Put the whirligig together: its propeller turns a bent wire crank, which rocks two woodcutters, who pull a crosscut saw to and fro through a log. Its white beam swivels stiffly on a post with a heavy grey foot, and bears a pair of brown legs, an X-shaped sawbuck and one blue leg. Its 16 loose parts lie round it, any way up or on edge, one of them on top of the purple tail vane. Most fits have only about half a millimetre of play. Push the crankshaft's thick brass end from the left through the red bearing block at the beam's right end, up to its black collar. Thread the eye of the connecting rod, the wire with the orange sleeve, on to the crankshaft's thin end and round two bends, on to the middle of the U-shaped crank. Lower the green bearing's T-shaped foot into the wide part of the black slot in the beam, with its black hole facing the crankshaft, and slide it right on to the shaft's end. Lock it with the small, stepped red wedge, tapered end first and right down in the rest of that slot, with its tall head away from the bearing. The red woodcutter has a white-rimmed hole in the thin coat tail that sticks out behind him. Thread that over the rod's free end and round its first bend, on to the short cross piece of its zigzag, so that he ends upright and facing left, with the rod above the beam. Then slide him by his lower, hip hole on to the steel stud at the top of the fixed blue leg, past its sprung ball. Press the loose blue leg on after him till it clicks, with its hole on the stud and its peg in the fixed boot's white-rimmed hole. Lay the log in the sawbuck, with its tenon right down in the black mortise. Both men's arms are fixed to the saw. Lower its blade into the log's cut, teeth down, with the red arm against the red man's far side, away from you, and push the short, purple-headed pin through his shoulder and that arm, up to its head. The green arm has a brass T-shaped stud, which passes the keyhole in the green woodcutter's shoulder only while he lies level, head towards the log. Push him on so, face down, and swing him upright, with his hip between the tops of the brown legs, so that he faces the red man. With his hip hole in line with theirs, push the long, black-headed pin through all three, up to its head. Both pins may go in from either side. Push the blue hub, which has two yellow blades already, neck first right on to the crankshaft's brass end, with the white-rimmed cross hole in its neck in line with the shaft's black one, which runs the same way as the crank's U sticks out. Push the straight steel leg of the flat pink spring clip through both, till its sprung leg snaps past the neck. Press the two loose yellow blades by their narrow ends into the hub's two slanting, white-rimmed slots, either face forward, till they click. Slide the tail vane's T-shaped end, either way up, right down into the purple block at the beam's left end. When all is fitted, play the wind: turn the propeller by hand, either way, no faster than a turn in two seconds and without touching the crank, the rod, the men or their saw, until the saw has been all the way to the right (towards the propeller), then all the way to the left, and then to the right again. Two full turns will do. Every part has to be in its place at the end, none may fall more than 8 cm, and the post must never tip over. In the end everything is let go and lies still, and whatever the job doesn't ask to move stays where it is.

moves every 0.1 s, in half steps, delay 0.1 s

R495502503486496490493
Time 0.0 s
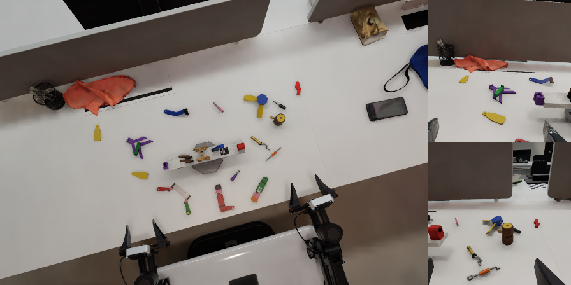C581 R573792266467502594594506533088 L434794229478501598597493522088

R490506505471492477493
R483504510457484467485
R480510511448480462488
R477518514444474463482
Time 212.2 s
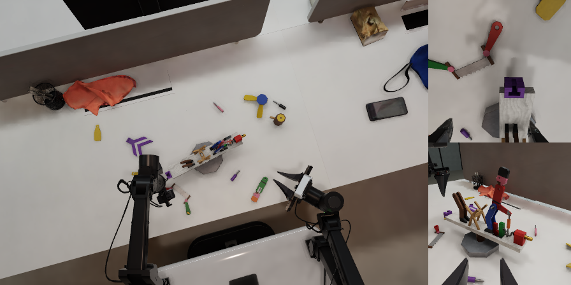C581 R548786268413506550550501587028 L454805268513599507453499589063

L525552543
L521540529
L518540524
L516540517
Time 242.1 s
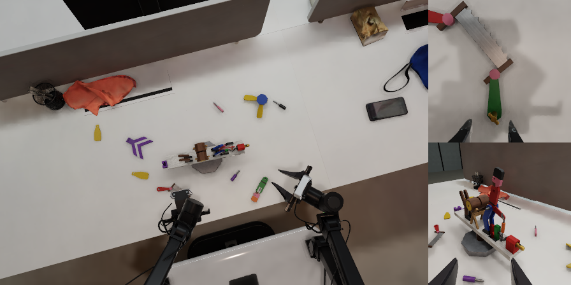C581 R548786268413506549549501587046 L471826237494596526598500522030

hold
hold
hold
hold
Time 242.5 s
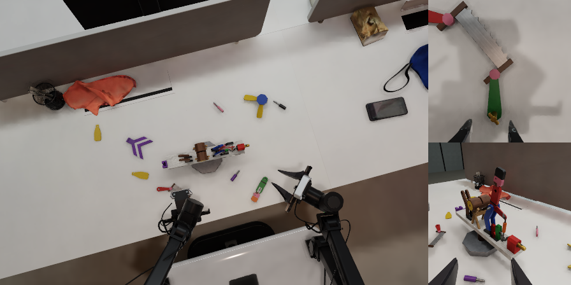C581 R548786267413506549549501587046 L471826237494596526598500522030

L499514504
L498528508
L497532510
L499526510
L499522510
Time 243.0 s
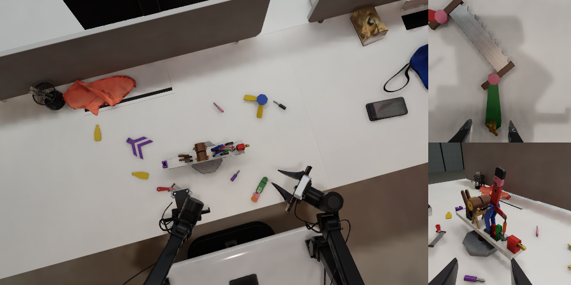C581 R548786267413506549549501587046 L471830238494596526597500523030

L500522508
L498516506
L498512506
L499514504
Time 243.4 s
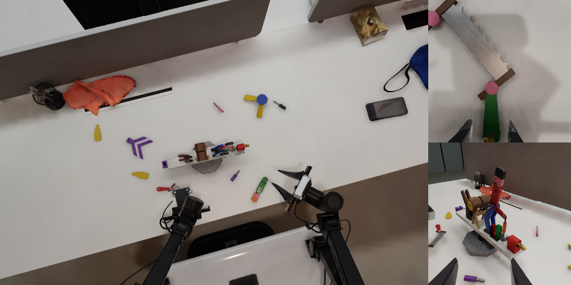C581 R548786267413506549549501587046 L471833240494596526597500523030

L499514504
L499516504
L501516504
L501514502
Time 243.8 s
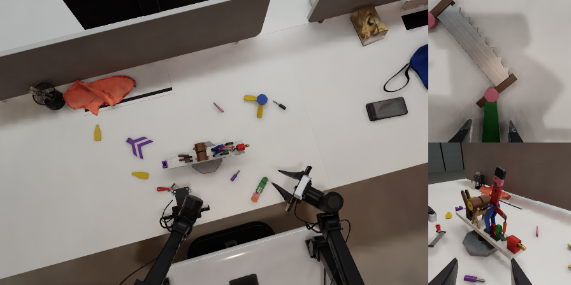C581 R548786267413506549549501587046 L471836240494596526597500523030

L501506502
hold
hold
hold
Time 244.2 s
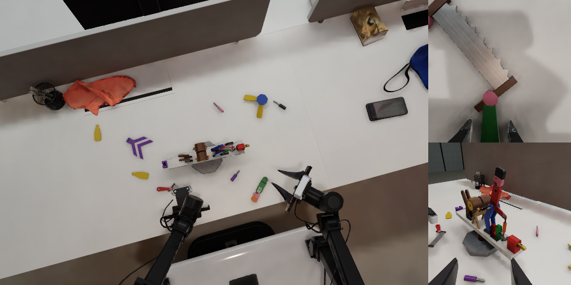C581 R548786267413506549549501587046 L471837240494596526597500523030

L500502500501502498469
L500502500501502498469
L502502499500500500482
L502500499500500500487
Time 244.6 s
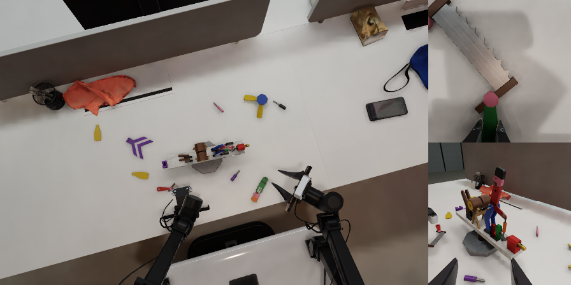C581 R548786267413506549549501587046 L471837241494596526598500522013

L501500498500500500487
L500500500500500500487
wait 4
L500482500
L501464498
L500454500
L500458500
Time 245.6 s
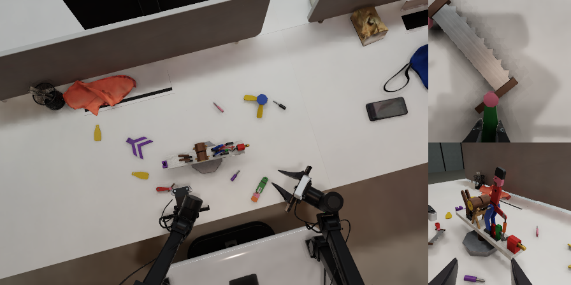C581 R548786267413506549549501587046 L471832241495596527598499522013

L499476498
L499488498
L501496498
L500494500
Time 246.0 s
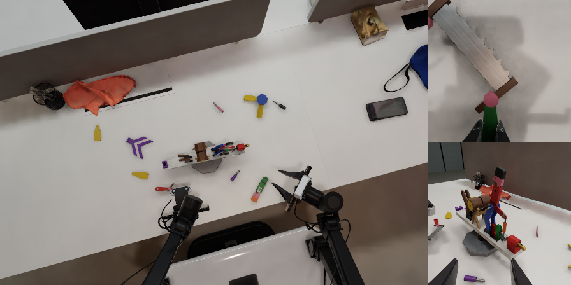C581 R548786267413506549549501587046 L470830240494596526598500522013

L501494502
L499496502
L499496502
hold
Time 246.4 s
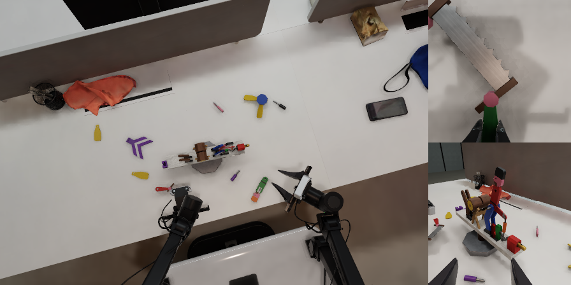C581 R548786267413506549549501587046 L471829240494596526598500522013

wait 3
L502474507
L505446512
L504404514
L503380505
L498364493498502501490
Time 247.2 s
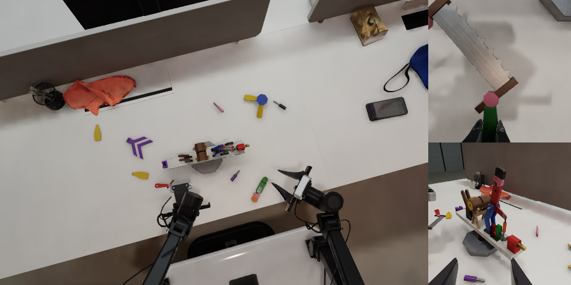C581 R548786267413506549549501587046 L472812244495596528598498522013

L491362481497506503490
L493394502507530510490
L500430529518554516490
L509458557526572524490
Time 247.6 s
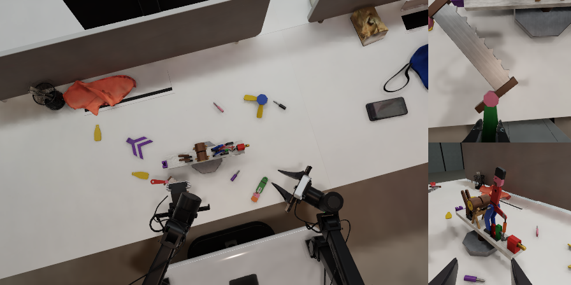C581 R548786267413506549549501587046 L472791245497594534600501507013

L513462572534578528490
L512460580538576536490
L510458582541574539490
L508454579541572545490
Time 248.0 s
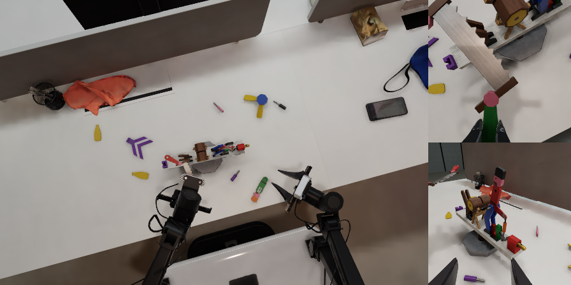C581 R548786267413506549549501587046 L474784258501584554591521464013

L509450577541568547490
L506444573541564553490
L504440572542560556490
L503434570543556560490
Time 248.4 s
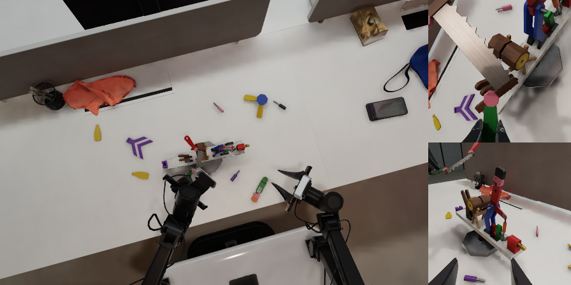C581 R548786267413506549549501587046 L475776270504570571559556441013

L500430566544552563490
L499426562543546568490
L496422557544542571490
L496420551544538573490
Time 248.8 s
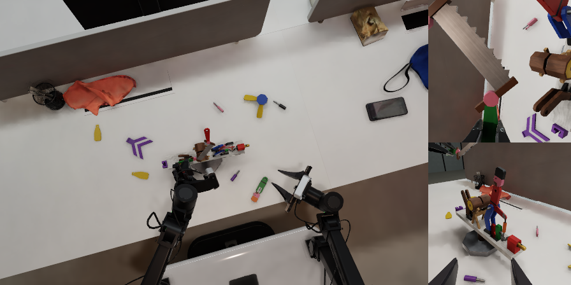C581 R548786267413506549549501587046 L474764281504552585512585448013

L493418548543534575490
L490416541542526579490
L490416537542520579490
L491448537537514573490
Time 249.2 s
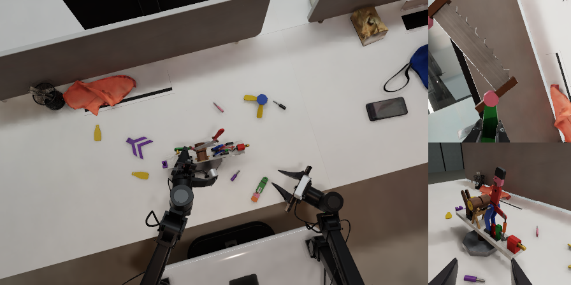C581 R548786267413506549549501587046 L472749288502530595463589473013

L491482537533510566490
L498556530521506541490
L502604523513502520490
L503612511509502507490
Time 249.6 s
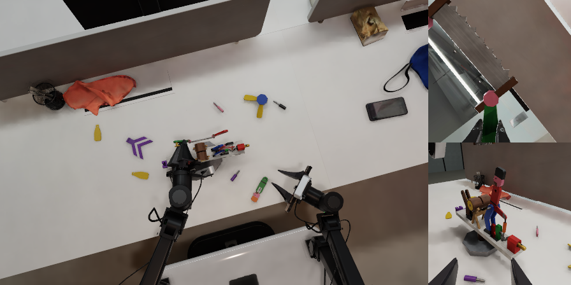C581 R548786267413506549549501587046 L471759293500520598438577485013

L502590501508500500490
L499552496511500497490
L500538494509500496490
L500528492509500498490
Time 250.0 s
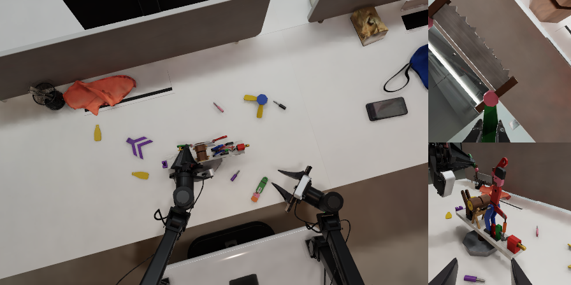C581 R548786267413506549549501587046 L471775292500519598437576485013

L503524490507500498490
L508520486507500498490
L516518482
L512520489
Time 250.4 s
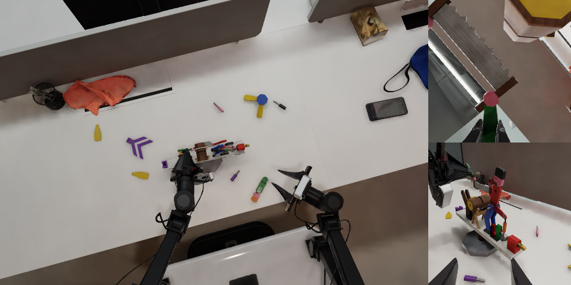C581 R548786267413506549549501587046 L472782289500518598437576486013

L505520497
L499510502
hold
L499494502
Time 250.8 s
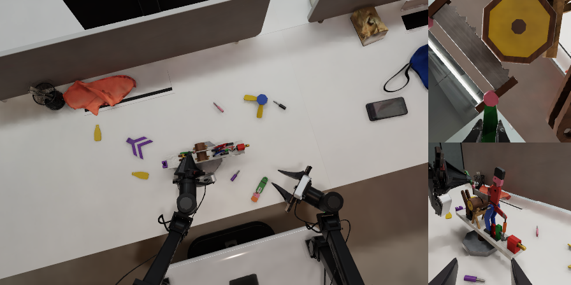C581 R548786267413506549549501587046 L472785288500517598437576486013

L501494502
L502494501
hold
hold
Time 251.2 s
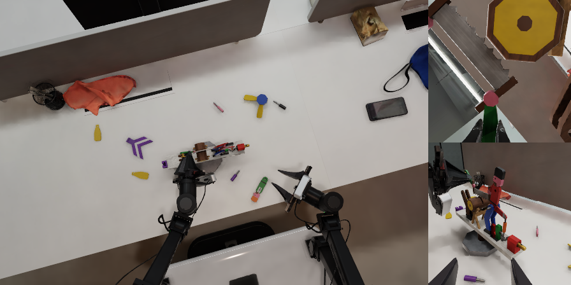C581 R548786267413506549549501587046 L472784288500516599437577488013

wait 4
L500502500
L500504500498500499490
L499506502
L500506500
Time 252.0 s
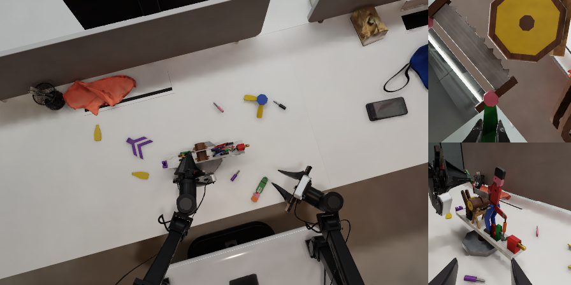C581 R548786267413506549549501587046 L472784288500516599438577488013

L500506500
hold
hold
hold
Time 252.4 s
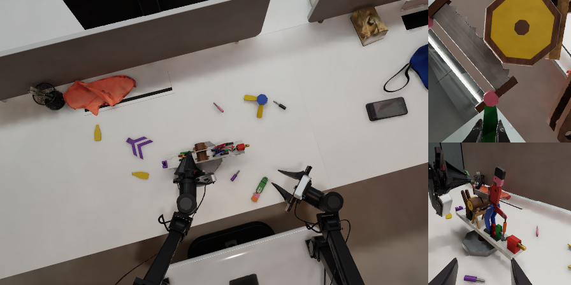C581 R548786267413506549549501587046 L472785288500516599438577487013

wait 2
L502502501
hold
L500502500
L500502500
L500504500
hold
L500502500
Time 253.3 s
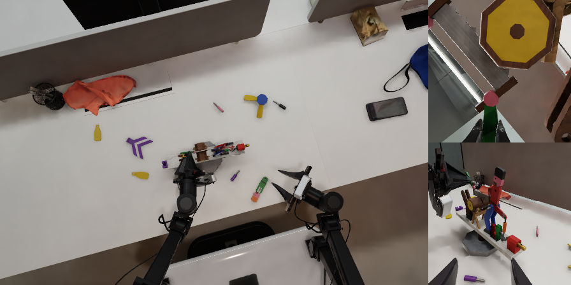C581 R548786267413506549549501587046 L472786288500517599438577487013

L502502499
hold
hold
hold
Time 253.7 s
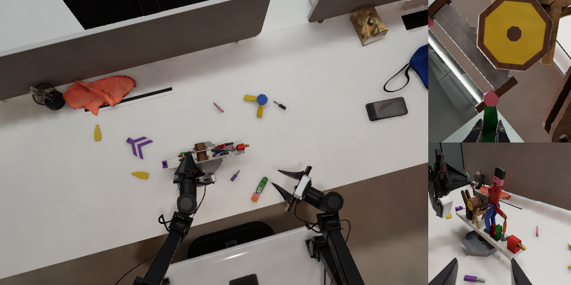C581 R548786267413506549549501587046 L472786288500516599438577487013

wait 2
L500504500
L500506500
L500506500
L499506502
L499506502498500501490
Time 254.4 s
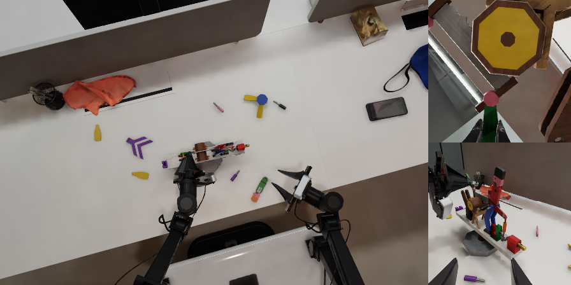C581 R548786267413506549549501587046 L472787288500516599438577487013

L500506500
L500508500
L500508500
L500508500
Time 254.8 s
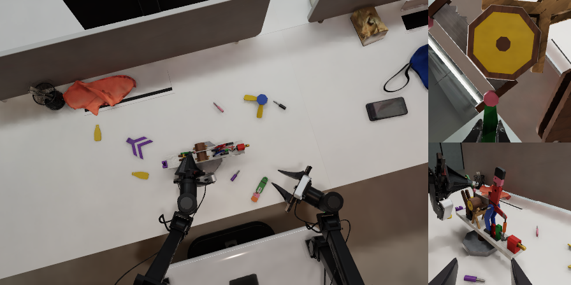C581 R548786267413506549549501587046 L472788288500518598437577486013

L498506501
hold
hold
hold
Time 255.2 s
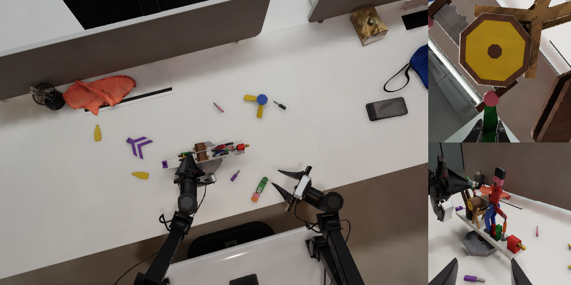C581 R548786267413506549549501587046 L472789288500518598437577486013

hold
L500500500500500500514
L500500500500500500512
L500500500500500500510
hold
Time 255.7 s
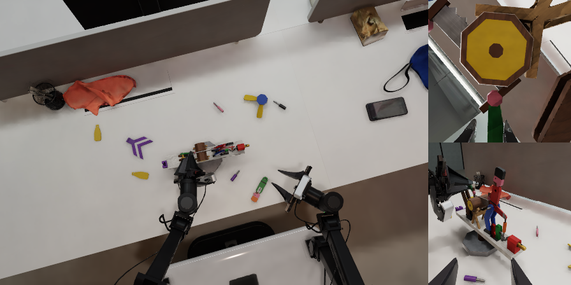C581 R548786267413506549549501587046 L472789288500517598438577486024

hold
hold
L501500490
L502498480
L500494471
